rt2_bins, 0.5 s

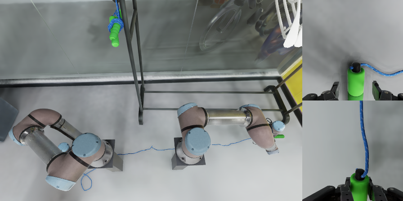R 194 -1094 104, 0 -34 -94, 100 0 0, 32. L 44 683 34, -19 24 -95, -77 -64 -1, 61. Camera -196 -41 1506, 50 -1 -87, -3 -100 -1

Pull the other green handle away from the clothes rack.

0 128 128 128 128 128 128 255 128 128 124 128 128 128 76
